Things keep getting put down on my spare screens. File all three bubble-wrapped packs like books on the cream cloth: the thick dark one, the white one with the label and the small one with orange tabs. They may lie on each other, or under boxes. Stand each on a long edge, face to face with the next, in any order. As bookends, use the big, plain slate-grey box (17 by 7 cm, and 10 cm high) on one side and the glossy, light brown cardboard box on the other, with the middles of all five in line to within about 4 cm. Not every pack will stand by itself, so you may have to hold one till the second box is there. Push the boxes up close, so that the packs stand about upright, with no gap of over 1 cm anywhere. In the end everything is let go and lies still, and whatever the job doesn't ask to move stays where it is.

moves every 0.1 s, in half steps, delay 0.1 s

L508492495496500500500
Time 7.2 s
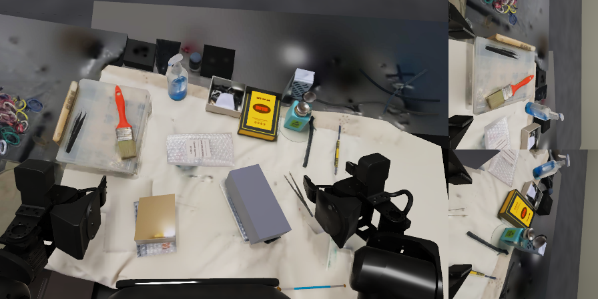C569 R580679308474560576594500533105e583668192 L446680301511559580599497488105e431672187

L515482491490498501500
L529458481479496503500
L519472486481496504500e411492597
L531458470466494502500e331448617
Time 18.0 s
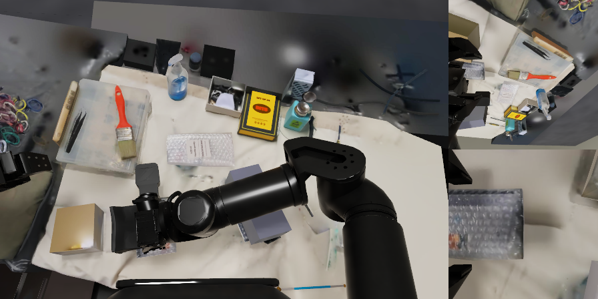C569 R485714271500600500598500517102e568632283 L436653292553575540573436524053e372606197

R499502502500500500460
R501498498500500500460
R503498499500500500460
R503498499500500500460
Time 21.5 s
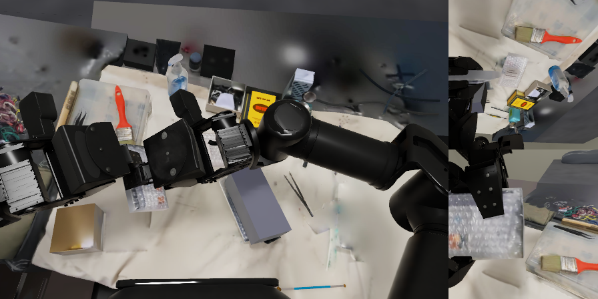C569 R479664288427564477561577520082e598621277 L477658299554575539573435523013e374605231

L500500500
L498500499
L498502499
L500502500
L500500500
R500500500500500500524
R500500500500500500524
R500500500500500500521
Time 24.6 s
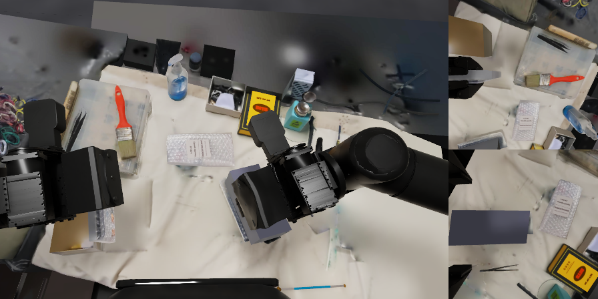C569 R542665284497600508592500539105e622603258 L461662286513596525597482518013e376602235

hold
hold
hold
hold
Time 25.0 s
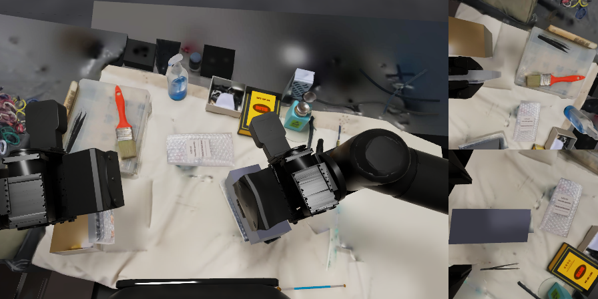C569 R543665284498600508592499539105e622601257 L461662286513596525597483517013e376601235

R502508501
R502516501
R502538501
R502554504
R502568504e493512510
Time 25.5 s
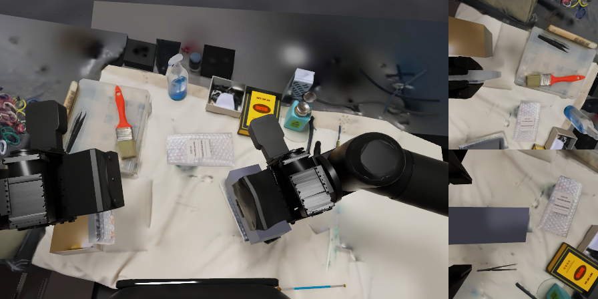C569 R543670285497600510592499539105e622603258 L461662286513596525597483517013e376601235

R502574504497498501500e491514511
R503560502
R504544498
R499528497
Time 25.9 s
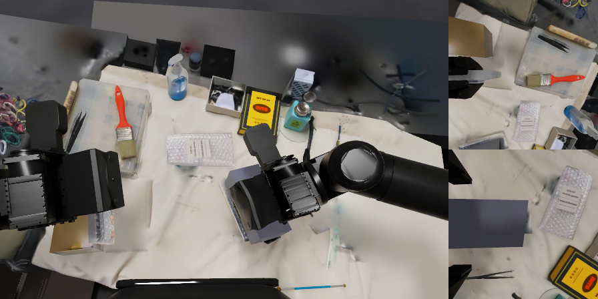C569 R543682286497600509592499540105e621606259 L461662286513596525597483517013e376601235

R499518497
R498510499498500499460
R500504500498500499460
R500502500500500500460
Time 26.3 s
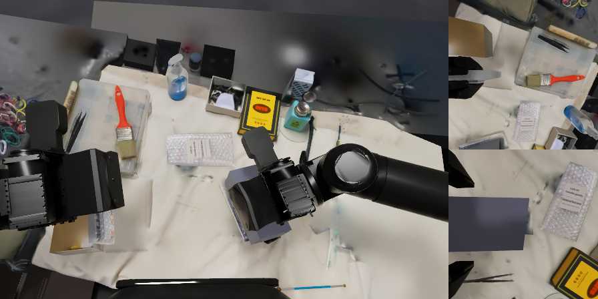C569 R543685286497600508592499540099e621607259 L461662286513596525597483517013e376601235

R501502498500500500460
R501502498500500500460
R501500498500500500460
R500500500500500500460
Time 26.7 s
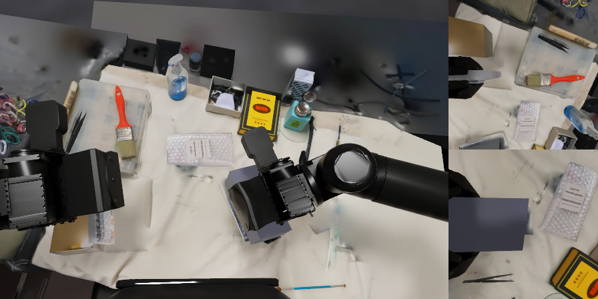C569 R543685286497600509592499540069e620607260 L461662286513596525597483517013e376601235

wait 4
R500488500
R500476500
R478450498500504500490
R457432496503510499490
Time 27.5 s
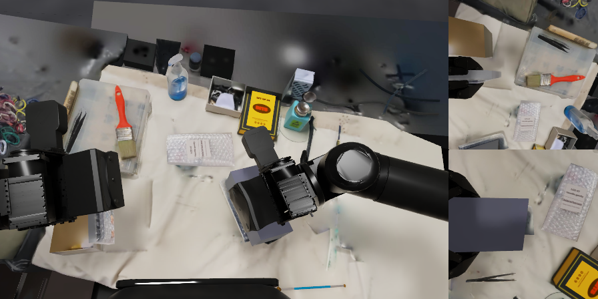C569 R543682285498600507592499539069e620606260 L461662286513596525597483517013e376601235

R419440488506514502490
R395458482508518503490
R381482471505518503490
R380498468504518505490e402504582
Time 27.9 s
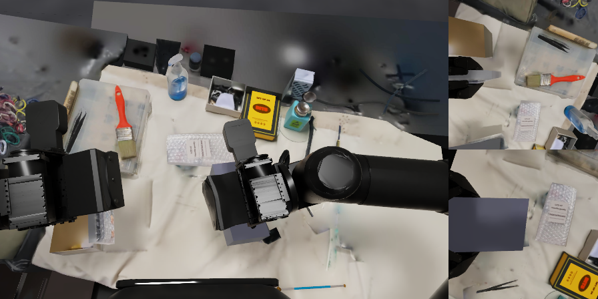C569 R527673284499599511597498526069e612605269 L461662286513596525597483517013e376601235

R395532470502516504490e397512571
R411560476504514500490
R444578480501510498490
R469584482
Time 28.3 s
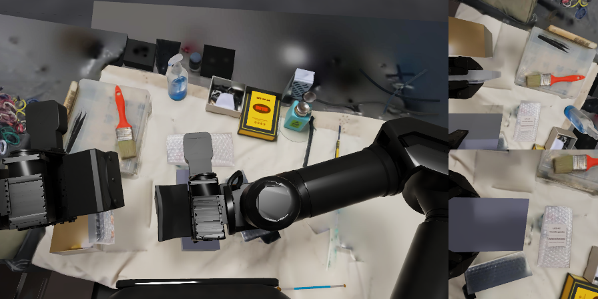C569 R507680279498599515599500514069e594609282 L461662286513596525597483517013e376601235

R488570492e467506514
R498554496e475490513
R505530503
R502514504
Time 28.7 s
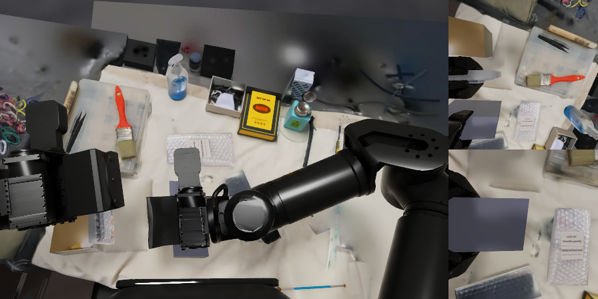C569 R504693277498599513599500513069e587613284 L461662286513596525597483517013e376601235

R499504502e491486506
R498502503e491484506
R500502504
hold
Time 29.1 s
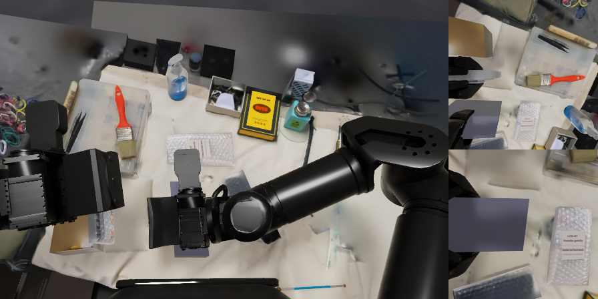C569 R504693277499599514599499513069e586611285 L461662286513596525597483517013e376601235

hold
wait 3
R501502503502502501537
R501502503502502501537
R500502500500500500533
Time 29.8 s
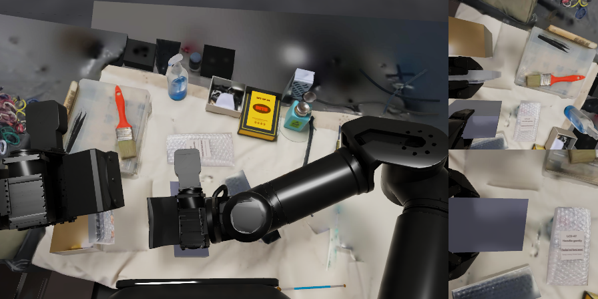C569 R504694278498599514599500512081e586611285 L461662286513596525597483517013e376601235

R500500500500500500514
hold
hold
hold
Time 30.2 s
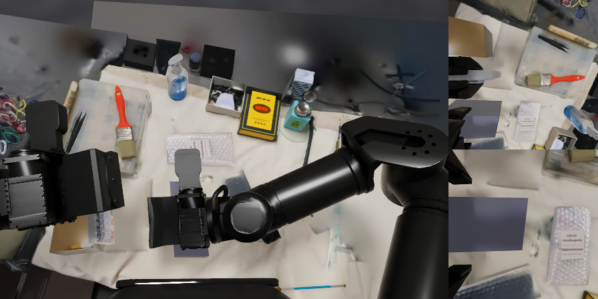C569 R504694278498599514599500512105e586611285 L461662286513596525597483517013e376601235

hold
R500486500
R499474497
R499438497
R500408496e508436503
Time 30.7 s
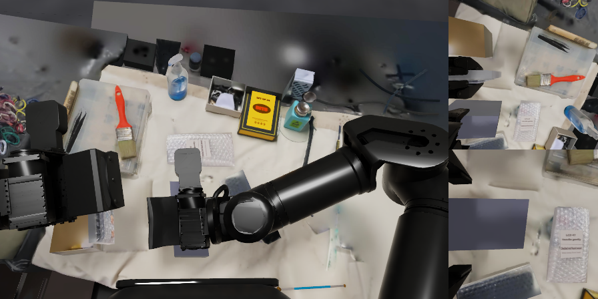C569 R505690277499599514599499512105e587609285 L461662286513596525597483517013e376601235

R520408532505482503500e542414487
R542422568507464504500
R565456599508458503500
R571480610509456504500
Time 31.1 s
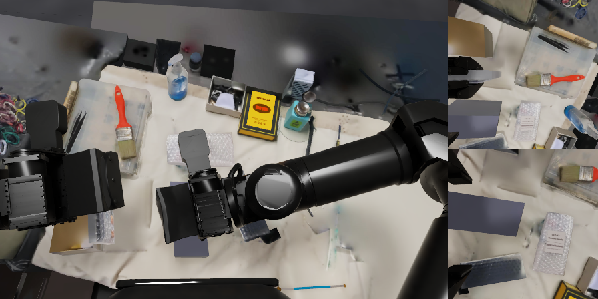C569 R510676283495599514595501530105e595596282 L461662286513596525597483517013e376601236

R574498610509454501500 L510510499499502502490
R570502605507454500500 L520518499
R550510592506452502500 L542540494497504508490
R534516584505452503500e493518507 L559558490496506514490
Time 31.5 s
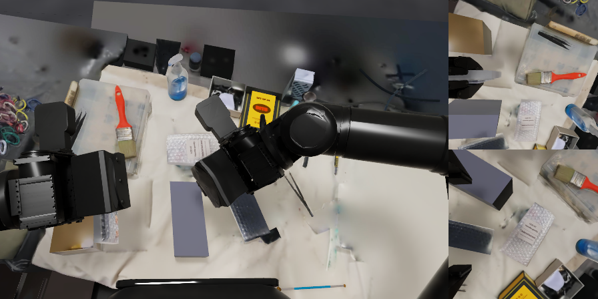C569 R521675300488598515581501559105e603591276 L463664286512596525597484516013e377602238

R506524564503452502500e478530519 L576576482494508517490
R487534549502452501500 L579586484494506517490e597522622
R472540536501450503500 L564586486493504515490e588520595
R467544533501450503500 L542582494495504511490
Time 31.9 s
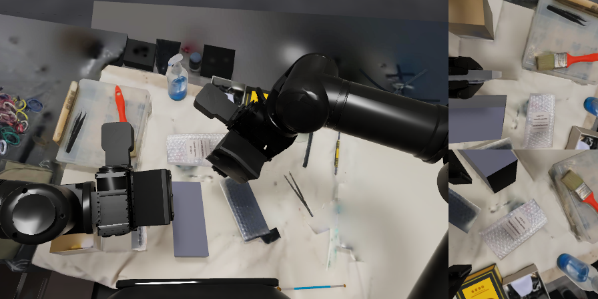C569 R524681315480597512550500587105e598595280 L479679284501598522599496511013e393607262

R464546529501448503500 L526576500
R463548528501448503500 L518572498
R470546524500452500500 L514550500e532510521
R476544523500456500500e470520514 L517530499e533496523
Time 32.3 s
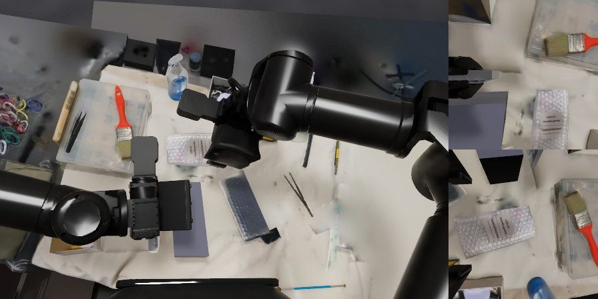C569 R517689321475597505519500598105e592598283 L484692284498598521600499510013e402612270

R485530519500470500500e480520509 L508514505
R489522510499484502500 L501510503
R495512504500492500500 L499506502
R500506500 Le507492504
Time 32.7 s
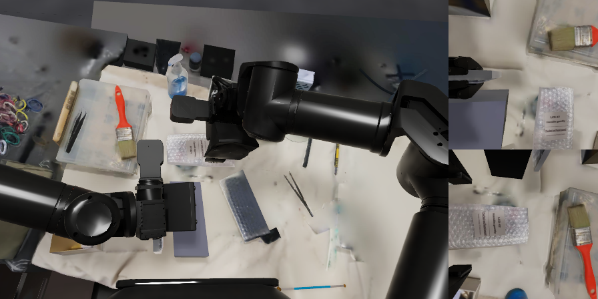C569 R513695325474596499495500600105e587601285 L486696283498598521599500510013e406611273

Le507492504
hold
hold
hold
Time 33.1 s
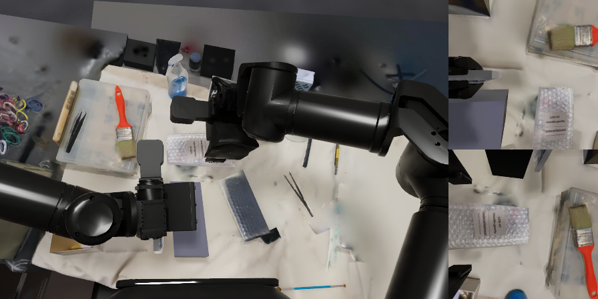C569 R513695325474597499495500600105e587601285 L486696284498598521599500510013e407610273

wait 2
R500508500 L498500499500500500514
R500514500 L496500500502500501514
R500532500 L496500500502500501511
R501546503 Le506482506
R502558501500502500500 L498486499e504472505
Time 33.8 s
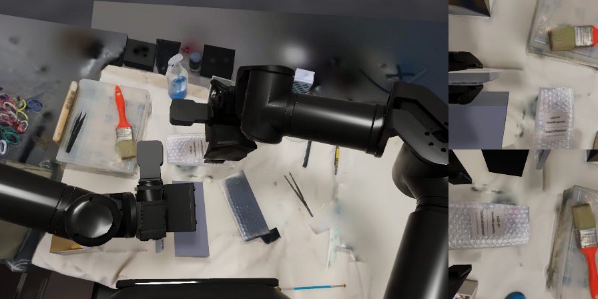C569 R513699326474597499494499600105e586604286 L486696284498598521599500510025e407610273

R502560501 L500470500
R501552498 L500438500
R503544499 L501408503
R503530499e498528496 L475396513506492487500
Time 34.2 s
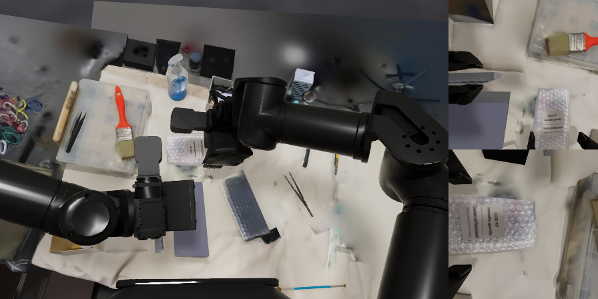C569 R513709326474597499495499600105e584609286 L485688283497598520599501511025e404604271

R501520498e500522496 L446400520511486476500
R498508499497502501460 L429418521510482473500
R502502501499502502460 L428432520510482470500
R499498502500502500460 L445454515507486478532
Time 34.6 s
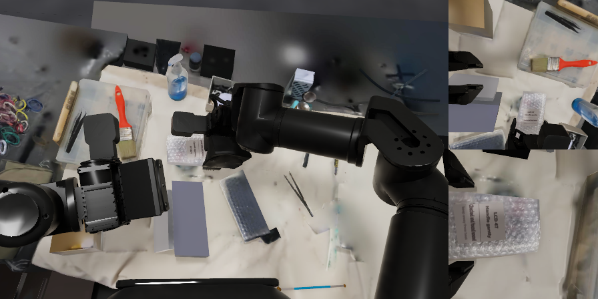C569 R513713326474597499495500600089e584613286 L474670287510596526597485520025e388598256

R500500500500502500460 L466470509506490487532
R500500500500500500460 L489486502503496492523
R500500500500500500460 L499494502501500498507
R500500500500500500460
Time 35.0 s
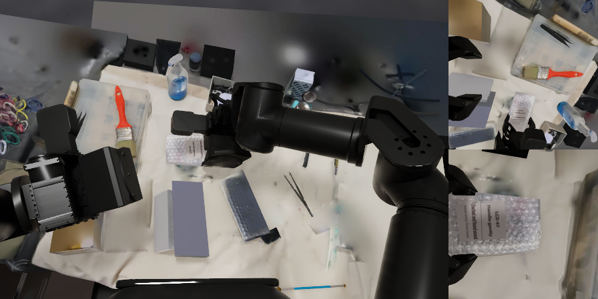C569 R513713326474597499496500600079e584613286 L468665289516594530594476525056e379598242

hold
hold
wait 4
R500488500
R500474500
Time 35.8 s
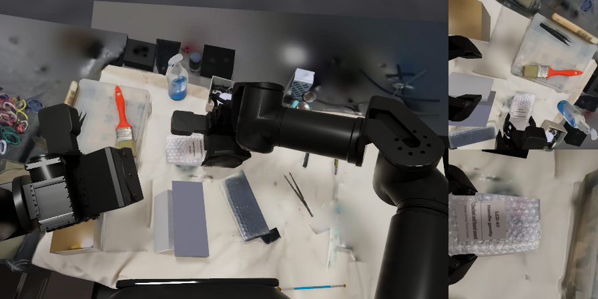C569 R513713326474597499496500600079e584612286 L468665289516594530594476525056e379598242

R500436500
R498404503499502502490
R487388501490514508490
R479388496481526514490e520476494
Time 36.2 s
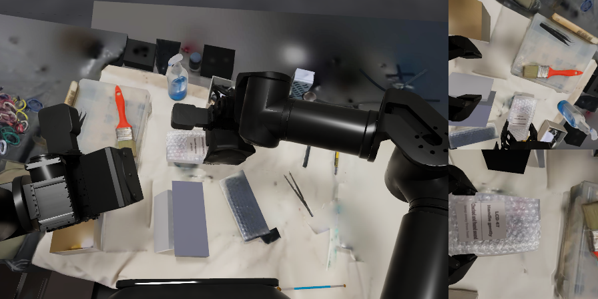C569 R514701324474596496498503600079e586607285 L468665289516594530594476525056e379598242

R477410492475534517490e516498494 L502498504499498497500
R472430489471538519490 L505494508502496494500
R475448486469540518490 L513486520504492491500
R476452489472540518490 L519480526506490487500
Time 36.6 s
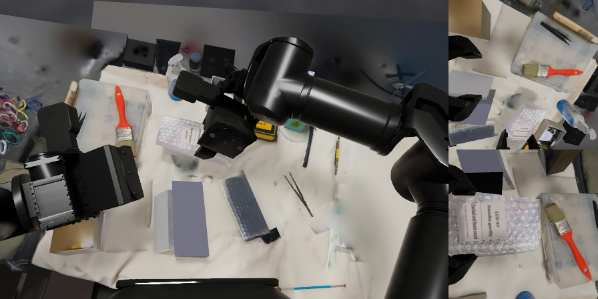C569 R509685321461591486521524595079e589605284 L469664290518594530593474526056e379598242

R477456488470540517490 L528470537507488481500
R476458485469538518490 L533464545508486477500
R477458488469538518490 L536460554510482473500e507514514
R480460487469540518490 L538460555510480473500e510520518
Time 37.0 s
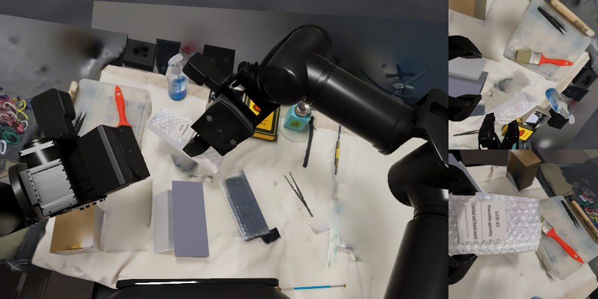C569 R504676317446582479541547578079e591609283 L475658298528588537585459533056e380598244

R480460487469540518490 L541460555510482473500
R483462486468540517490 L542460556510482473500
R483466489470536517490 L539474554508484477500
R485470490474532514490 L538488551507488481500e522534533
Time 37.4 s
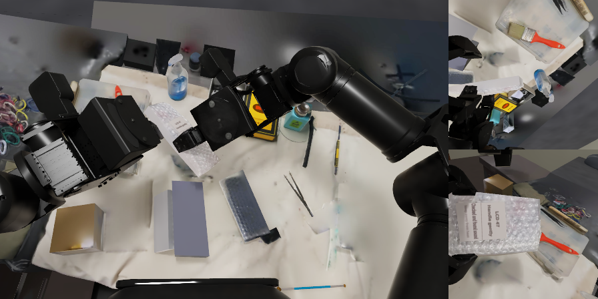C569 R499668313431569479552568552079e596613280 L483650309538579548571442540056e383601249

R490480489482522510490 L531512541503492488500e521542530
R495488492488514507490e517516485 L524526532502496494500
R498494496494506501490e507512493 L520532527
L518534524
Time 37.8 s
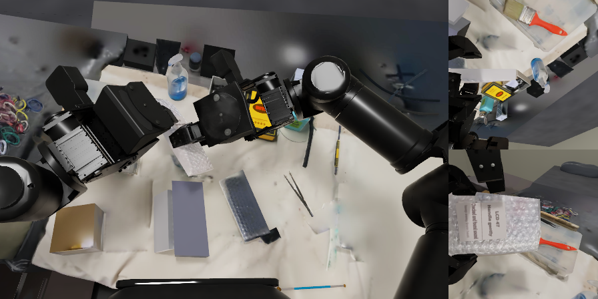C569 R498664312424563482554576536079e600615277 L489652317542575552564436541056e387606256

R499496502 L514532519
L511526516e512530510
L507516512e507528504
L506510506
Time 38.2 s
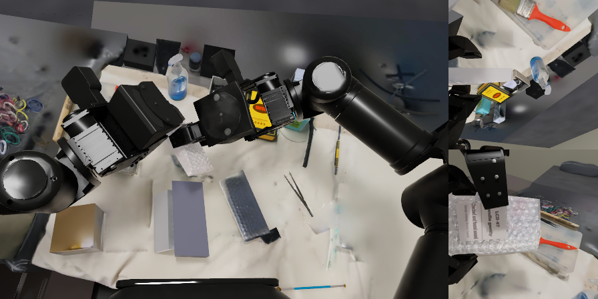C569 R498664312424563482554576535078e600616277 L492658321541575552564436542056e390610259

L502502504500500500460
L500500500500500500460
L500498500500500500460
L500498500500500500472
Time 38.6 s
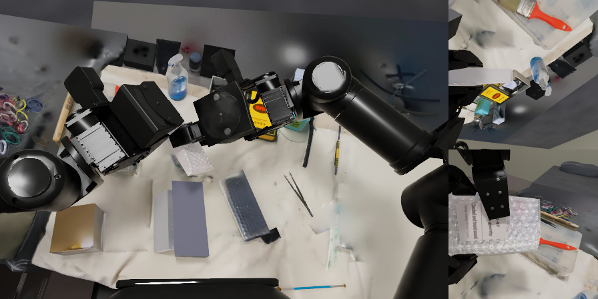C569 R497664312424563482554576535078e600616277 L493659321541575552564436542024e391611259

L500500500500500500482
L500500500500500500484
L500500500500500500484
L500500500500500500484
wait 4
R500500500500500500528
